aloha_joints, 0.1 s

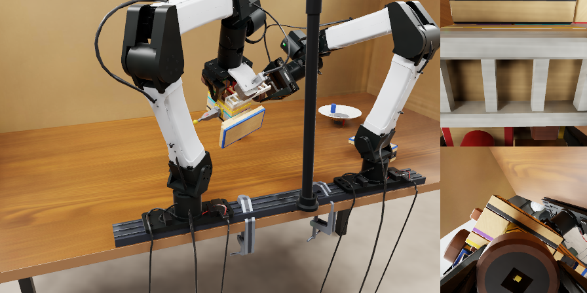R joints 19 75 54 -37 -65 65, 209 -10 233, -11 93 -36, -50 -36 -79, 51. L joints -53 70 77 -81 -19 107, 179 99 248, 41 -3 -91, -33 93 -18, 63. Camera -722 420 517, 87 -30 -40, -33 -95 -1
[-0.919, 1.215, 1.350, -1.416, -0.325, 1.861, 0.66, 0.337, 1.314, 0.945, -0.648, -1.127, 1.142, 0.54]

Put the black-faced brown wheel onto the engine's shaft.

[-0.923, 1.210, 1.353, -1.345, -0.289, 1.855, 0.24, 0.397, 1.312, 0.921, -0.594, -1.133, 1.230, 0.11]
